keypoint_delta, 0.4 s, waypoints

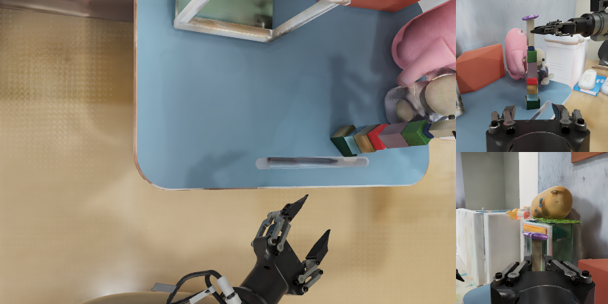R 548 458 63, -82 4 57, 57 0 82, 16. L 369 555 -59, 76 34 55, 59 0 -81, 61. Camera 716, 39 92 5, 92 -39 0

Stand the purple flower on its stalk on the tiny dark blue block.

R500502500510501514491501487 L500500500502500496497500504
